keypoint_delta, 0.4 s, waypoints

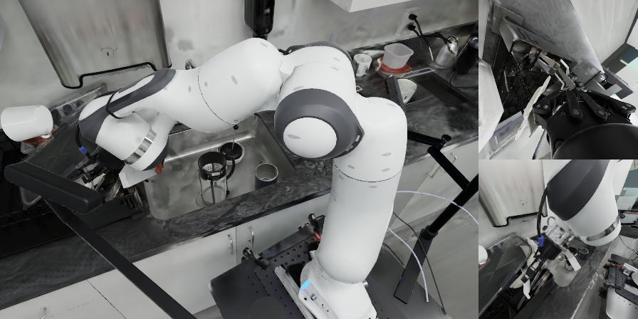R -417 660 520, -75 66 -8, -38 -52 -77, 4. Camera 863, 0 75 66, 100 0 0

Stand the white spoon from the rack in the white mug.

R501422501497498494501502501
